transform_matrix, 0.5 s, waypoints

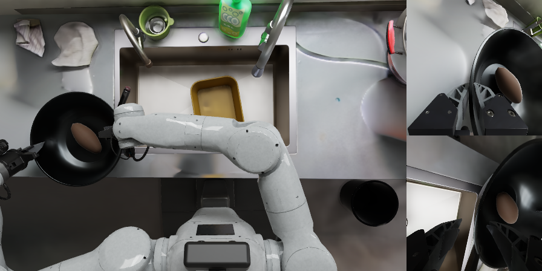R 310 306 275, -3 39 -92, -15 91 39, 54. L 262 591 252, 45 -28 -85, 15 -91 38, 6. Camera 286 3 1243, 1 4 -100, 0 -100 -4
right matrix: -0.988 -0.153 -0.034 0.310 -0.154 0.910 0.386 0.306 -0.028 0.386 -0.922 0.275; gripper: 0.054
left matrix: 0.879 0.145 0.453 0.262 0.294 -0.914 -0.278 0.591 0.374 0.378 -0.847 0.252; gripper: 0.006

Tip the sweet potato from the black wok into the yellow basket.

right matrix: -0.988 -0.150 -0.042 0.305 -0.155 0.909 0.388 0.314 -0.020 0.389 -0.921 0.261; gripper: 0.055
left matrix: 0.879 0.145 0.453 0.262 0.294 -0.915 -0.277 0.591 0.374 0.377 -0.847 0.252; gripper: 0.000
